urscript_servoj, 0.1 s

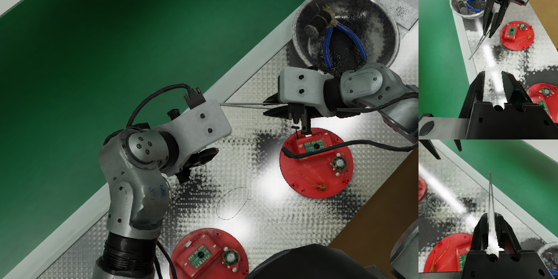R joints 1 -53 -8 -9 23 19 47, 259 -235 77, 58 49 -65, 70 -71 10, 10. L joints -70 7 -40 17 13 38 -75, 276 -114 117, -11 -64 -76, -95 29 -11, 29. Camera 126 24 729, 23 -22 -95, -68 -73 0
servoj([0.0113, -0.9336, -0.1350, -0.1574, 0.3928, 0.3250, 0.8282]) # right
rq_move(223) # right
servoj([-1.2273, 0.1253, -0.6998, 0.3032, 0.2264, 0.6708, -1.3068]) # left
rq_move(164) # left

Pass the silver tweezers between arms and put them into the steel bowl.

servoj([0.0737, -0.8951, -0.2110, -0.2325, 0.4477, 0.4484, 0.7138]) # right
rq_move(255) # right
servoj([-1.2299, 0.1838, -0.7093, 0.2561, 0.1548, 0.6989, -1.2886]) # left
